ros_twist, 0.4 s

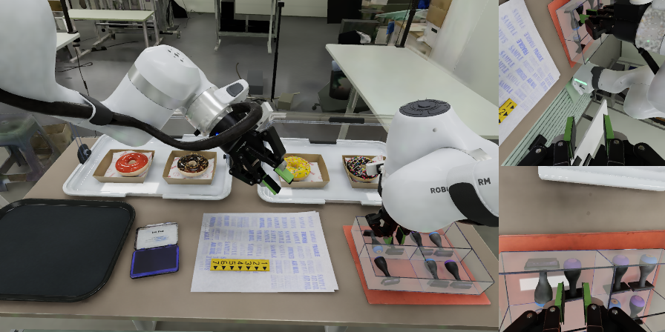R 342 -343 39, 1 -21 -98, 4 -98 21, 24. L 344 -66 203, -47 -73 -50, -9 -52 85, 38. Camera -65 3 573, 78 -1 -63, 1 -100 3

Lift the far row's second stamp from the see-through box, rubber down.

right_twist: {linear: {x: 0.000, y: -0.005, z: -0.028}, angular: {x: 0.00, y: 0.00, z: 0.00}}
right_gripper: {position: 0.024}
left_twist: {linear: {x: 0.000, y: 0.000, z: 0.000}, angular: {x: 0.00, y: 0.00, z: 0.00}}
left_gripper: {position: 0.038}
